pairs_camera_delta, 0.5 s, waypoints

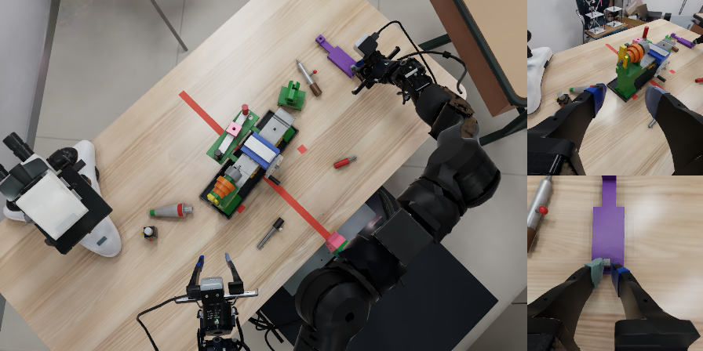R 239 -281 1475, -47 -25 85, 69 -70 18, 10. L -102 169 1176, -8 -88 47, 100 -8 2, 44. Camera 1402, 0 -23 -97

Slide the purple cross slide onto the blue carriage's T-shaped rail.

R: position x=+7 y=+11 z=-27 rotation rx=+0.1 ry=-0.5 rz=-1.9 grip=-10 | L: position x=+0 y=+0 z=+0 rotation rx=+0.0 ry=-0.1 rz=+0.0
